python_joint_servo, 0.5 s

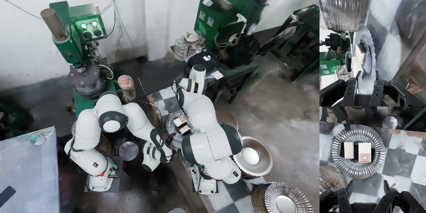R joints -50 -25 62 -139 28 120 -132, 426 -235 201, -5 4 -100, 83 56 -2, 70. L joints -33 32 -43 -146 135 109 -67, 232 -142 36, 74 -51 -44, -38 23 -90, 36. Camera -193 -41 1245, 49 1 -87, 3 -100 1
right.servo_j([-0.880, -0.441, 1.078, -2.433, 0.495, 2.102, -2.302])
right.gripper.move(0.070)
left.servo_j([-0.576, 0.552, -0.745, -2.546, 2.357, 1.910, -1.176])
left.gripper.move(0.036)

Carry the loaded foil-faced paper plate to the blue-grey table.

right.servo_j([-0.891, -0.469, 1.080, -2.410, 0.475, 2.122, -2.298])
left.servo_j([-0.588, 0.590, -0.717, -2.512, 2.398, 1.909, -1.148])
left.gripper.move(0.000)
